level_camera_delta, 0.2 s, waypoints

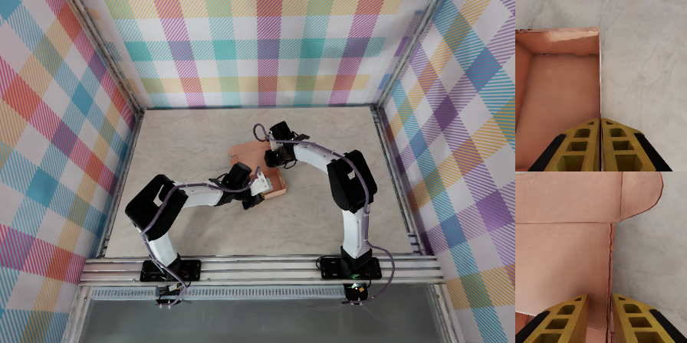R 47 905 577, -32 89 33, 90 18 39, 20. L 2 926 426, 63 75 21, 32 -1 -95, 1. Camera 963, -1 86 50, 100 1 0

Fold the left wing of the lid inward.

R502475504516514475496 L500500500500500500499
